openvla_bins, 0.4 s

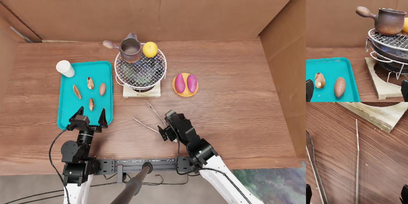R 69 98 754, -47 -35 81, 79 -57 22, 93. L -262 36 661, 12 -93 36, 99 10 -7, 93. Camera 849, 1 -31 -95

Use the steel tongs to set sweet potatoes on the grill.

119 139 133 119 132 106 255 128 128 128 128 128 128 255
